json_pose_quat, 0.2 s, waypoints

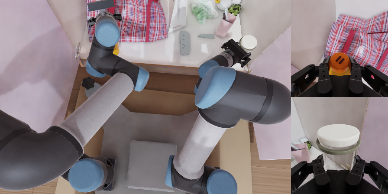R 606 -386 208, 63 -69 -35, -74 -67 0, 61. L 637 255 335, 74 27 -62, 33 -94 -1, 39. Camera 50 36 1042, 32 2 -95, 8 -100 0
{"right": {"position": [0.606, -0.386, 0.208], "rotation": [0.231, 0.752, -0.334, 0.520], "gripper": 0.061}, "left": {"position": [0.637, 0.255, 0.335], "rotation": [0.078, -0.888, -0.148, -0.428], "gripper": 0.039}}

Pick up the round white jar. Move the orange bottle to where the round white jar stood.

{"right": {"position": [0.533, -0.340, 0.301], "rotation": [0.166, 0.785, -0.235, 0.549], "gripper": 0.021}, "left": {"position": [0.639, 0.138, 0.338], "rotation": [0.016, -0.898, -0.033, -0.438], "gripper": 0.000}}
